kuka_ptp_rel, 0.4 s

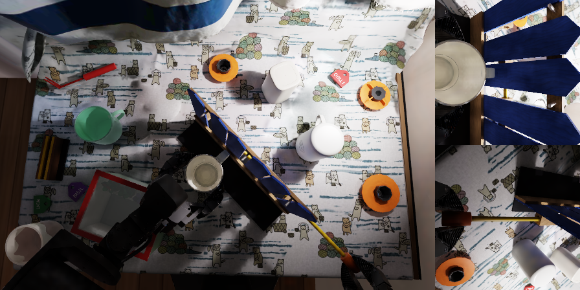R joints 91 -22 -2 -127 31 -1 -10, -2 -251 116, 60 11 -79, 65 -65 39, 20. L joints 49 26 -19 -132 -12 25 -14, 184 57 109, 52 -53 -67, -71 -70 0, 80. Camera 157 24 691, 15 2 -99, 2 -100 -1

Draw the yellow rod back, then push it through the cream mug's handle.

R: PTP_REL {A1 0.19, A2 0.09, A3 0.57, A4 3.12, A5 2.19, A6 -1.95, A7 -5.21}
R: GRIP(0.0)
L: GRIP(39.6)
